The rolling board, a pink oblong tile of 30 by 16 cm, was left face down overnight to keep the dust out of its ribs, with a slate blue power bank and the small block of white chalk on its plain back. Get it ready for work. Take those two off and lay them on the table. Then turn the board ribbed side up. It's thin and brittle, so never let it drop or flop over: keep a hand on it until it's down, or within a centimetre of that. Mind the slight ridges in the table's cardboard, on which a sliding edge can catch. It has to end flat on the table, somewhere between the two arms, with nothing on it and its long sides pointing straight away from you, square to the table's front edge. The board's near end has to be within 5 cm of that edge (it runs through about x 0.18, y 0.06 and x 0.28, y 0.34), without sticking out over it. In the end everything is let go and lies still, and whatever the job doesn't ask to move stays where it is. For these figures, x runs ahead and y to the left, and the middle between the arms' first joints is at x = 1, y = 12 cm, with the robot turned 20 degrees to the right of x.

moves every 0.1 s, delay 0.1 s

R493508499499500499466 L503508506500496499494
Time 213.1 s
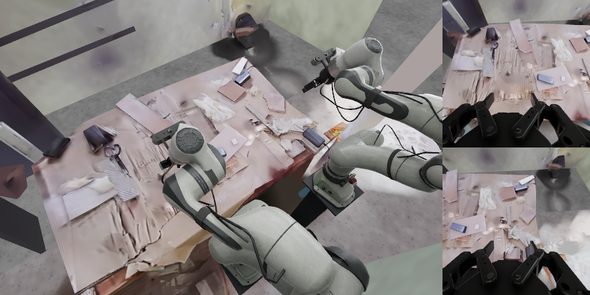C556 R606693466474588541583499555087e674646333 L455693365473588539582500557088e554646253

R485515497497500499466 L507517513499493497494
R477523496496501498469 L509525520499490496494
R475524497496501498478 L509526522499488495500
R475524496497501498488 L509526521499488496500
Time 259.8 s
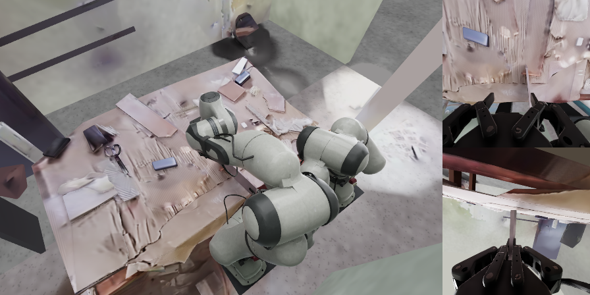C556 R534765366432499573429524434009e586654349 L489728394500600500582500557088e536623291

R500503501513495487492
R500503501513494488492
R500504501512495489492
R500505501513495489492
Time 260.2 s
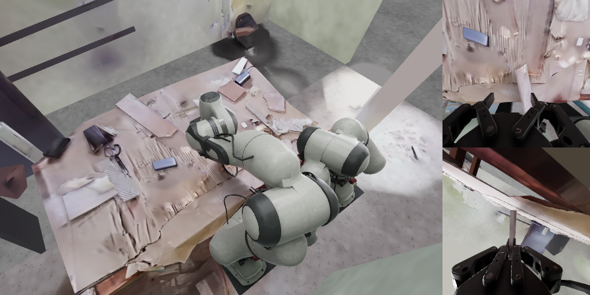C556 R535767366426498567441549436009e586654349 L489728394500600500582500557088e536623291

R500507501513495489492
R500507502513495489492
R500508502514496489492
R499508501515496489492
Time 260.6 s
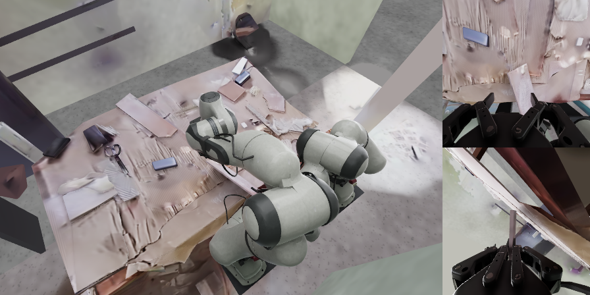C556 R535770366421499562455570445009e585656347 L489728394500600500582500557088e536623291

R500509501515499490492
R500509501515502492492
R499509501515507493492
R500508501515510493492
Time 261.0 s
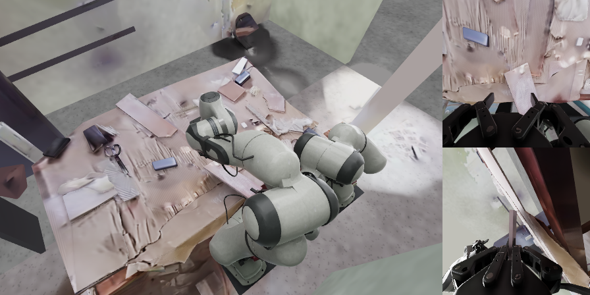C556 R535775367423497563466586463009e583661345 L489728394500600500582500557088e536623291

R501506500514511493492
R500505499513511494492
R500506500513511494492
R500508500513511493492
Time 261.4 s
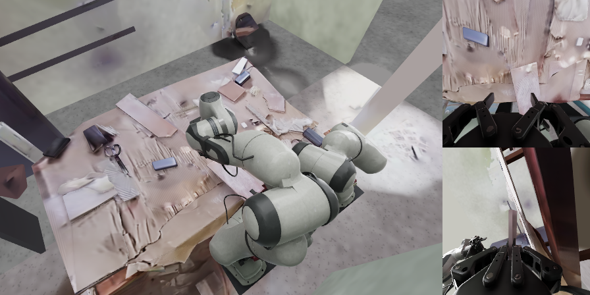C556 R536779367433492574472595485009e580670342 L489728394500600500582500557088e536623291

R500508500512511491492
R500508500512510491492
R499508499511508489492
R499508499511506489492
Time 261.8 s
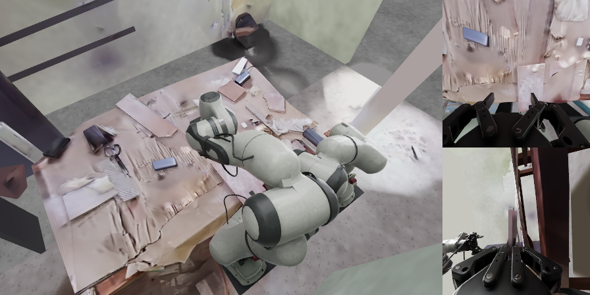C556 R536785368443490581487599504009e578677340 L489728394500600500582500557088e536623291

R499504499507504493492
R499502499502502498491
R500502499499500499491
R500503500498500499491
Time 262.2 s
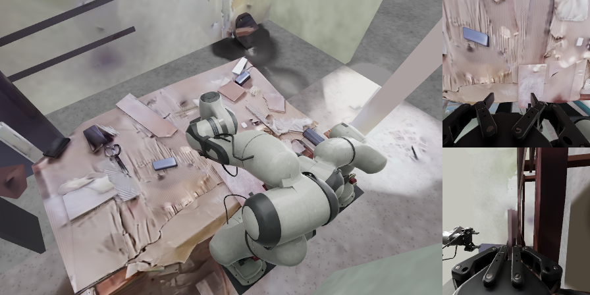C556 R536788367445491583495600508009e577681339 L489728394500600500582500557088e536623291

hold
R499504500
R499506500499500499492
R499507500
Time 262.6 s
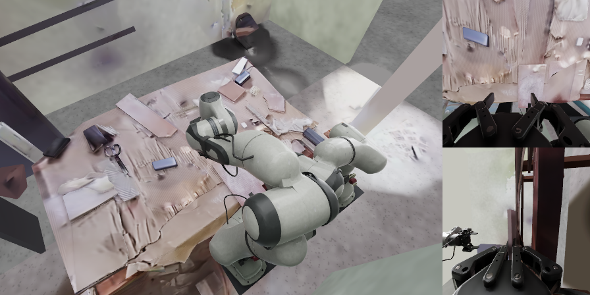C556 R536789367445492583495600507009e577681339 L489728394500600500582500557088e536623291

R499504500
R499503500
R499503500
R499503500
R499503500
R499503500
R499503500
R499503500
R499503500499500499516
R499503500499500499516
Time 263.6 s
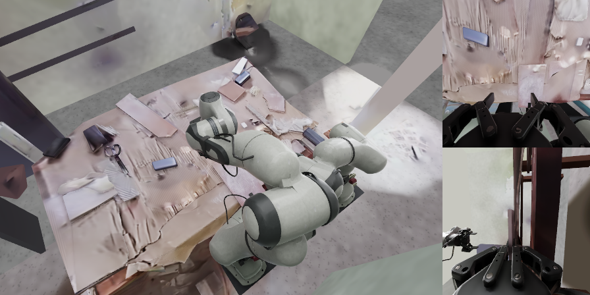C556 R536789367445492583495600507009e577681339 L489728394500600500582500557088e536623291

R499503500499500499515
R499499500501499500507
R501498500
hold
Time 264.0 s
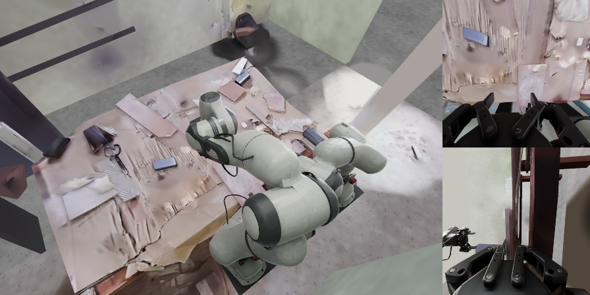C556 R536790367444493583497600506024e577681340 L489728394500600500582500557088e536623291

hold
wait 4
R502499497497500499500
R504498494495500497500
R506497493494500496500
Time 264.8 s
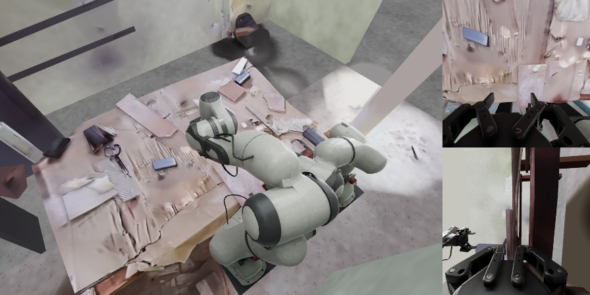C556 R537790366444496583498600503024e577679340 L489728394500600500582500557088e536623291

R506498494493501495500
R506502495491501493500
R505501494490500493500
R506499494489500493500
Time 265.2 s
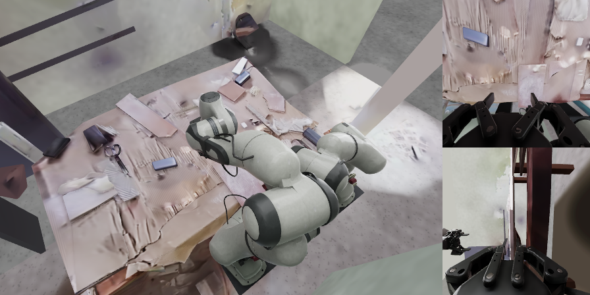C556 R540790363445513583507599489024e579669345 L489728394500600500582500557088e536623291

R506501493489499492500
R504500494491500493500
R504500496490500493500
R505503496487500491500
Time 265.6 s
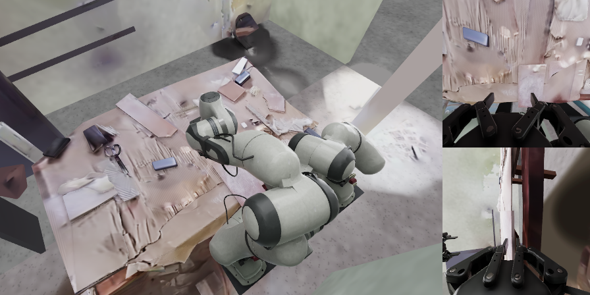C556 R542790360447529580516596476024e580660351 L489728394500600500582500557088e536623291

R503496498491499494500
R500490500498499498500
R501495497
R501497498
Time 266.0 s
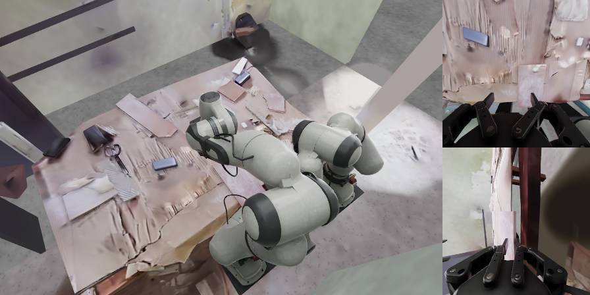C556 R543788359448537577521593469024e583653356 L489728394500600500582500557088e536623291

R498495501
R497494503
R498495503
R498498504
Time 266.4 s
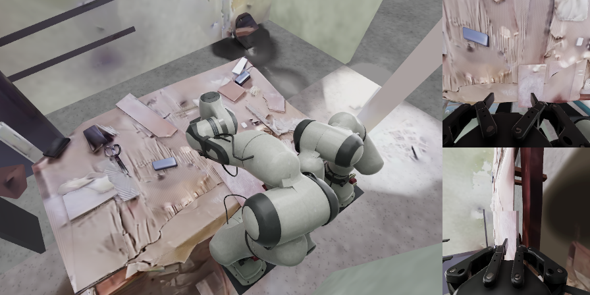C556 R542785360448537577521593470024e584652356 L489728394500600500582500557088e536623291

R497500505
R495500506
R494500508
R494501508
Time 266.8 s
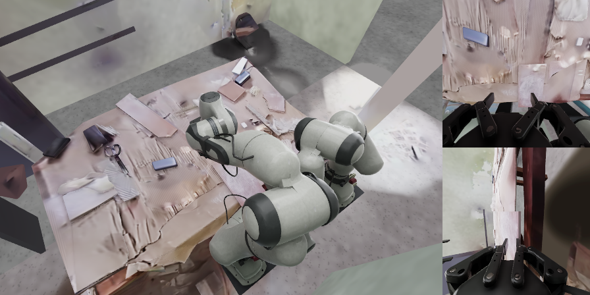C556 R541785362448537577521593470024e584651357 L489728394500600500582500557088e536623291

R494501507
R495501507
R494501507
R494501508
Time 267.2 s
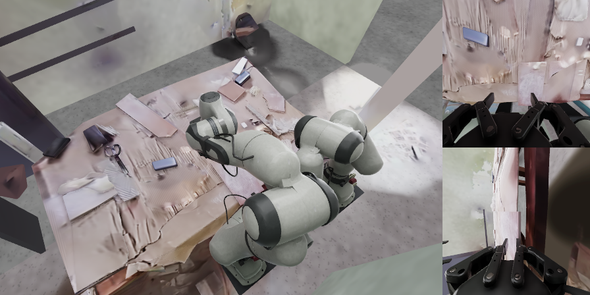C556 R539785364448537577521593470024e584650359 L489728394500600500582500557088e536623291

R494501508
R495501508
R495501507
R495501507
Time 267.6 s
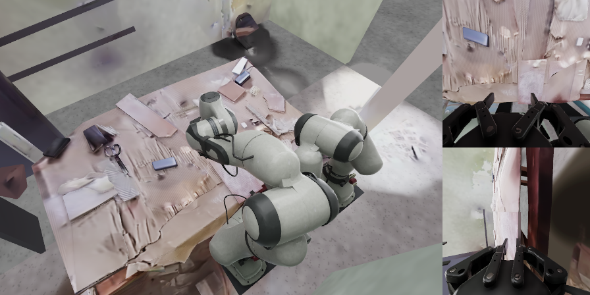C556 R538785367448537577521593470024e584650360 L489728394500600500582500557088e536623291

R494501507
R494501508
R494501508
R495501507
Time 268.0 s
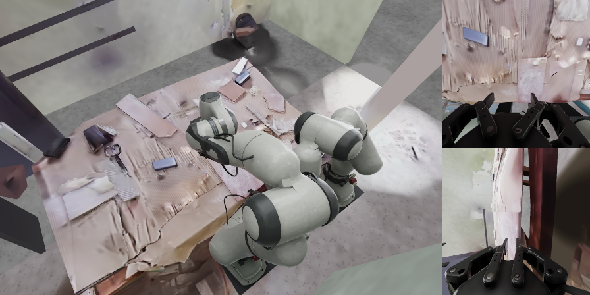C556 R536784369448537577521593470024e584649361 L489728394500600500582500557088e536623291

R495501507
R495501507
R493502509
R494502509
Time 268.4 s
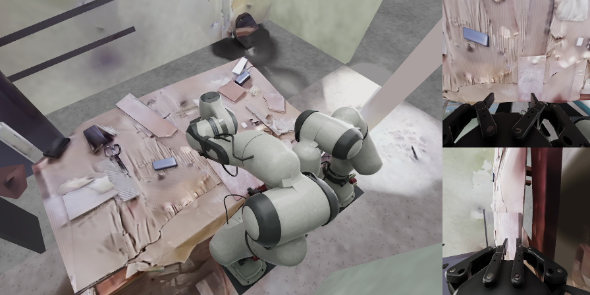C556 R534784371448537577521593470024e584649362 L489728394500600500582500557088e536623291

R495502507
R495501507
R495501507
R496501506
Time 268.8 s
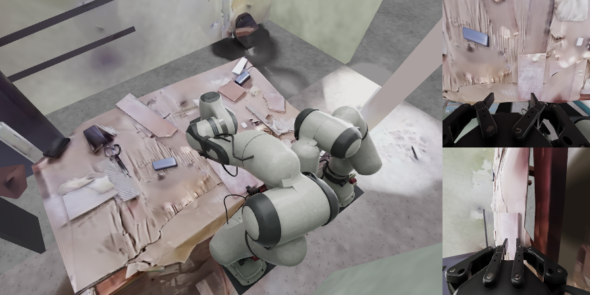C556 R533784374448537577521593470024e584648363 L489728394500600500582500557088e536623291

R498502503
R499502501
R499502501
R499502501
R499502501
R499501501
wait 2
R504499494
R508496487
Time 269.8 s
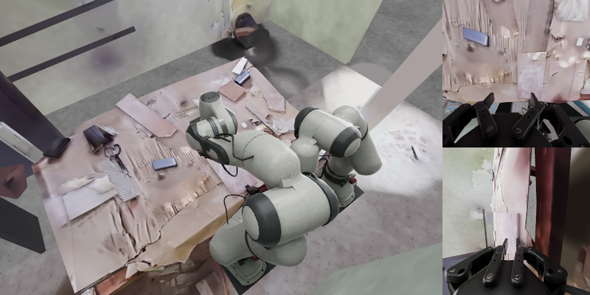C556 R533785373448538577522593469024e585647363 L489728394500600500582500557088e536623291

R513487481
R514478479
R514469480
R515465480
